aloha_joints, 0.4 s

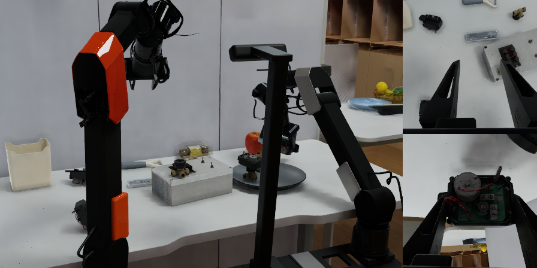R joints 4 136 -124 63 -21 -116, 471 -356 56, 27 -34 -90, 88 47 9, 65. L joints -48 91 -122 76 30 -25, 255 176 322, 75 -12 -65, -17 -99 -1, 43. Camera -902 494 528, 89 -36 -26, -38 -93 0
[-0.839, 1.588, -2.125, 1.318, 0.515, -0.444, 0.46, 0.075, 2.369, -2.165, 1.094, -0.368, -2.018, 0.69]

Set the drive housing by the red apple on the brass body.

[-0.839, 1.588, -2.125, 1.318, 0.515, -0.444, 0.47, 0.152, 2.349, -2.249, 1.124, -0.288, -1.886, 0.54]
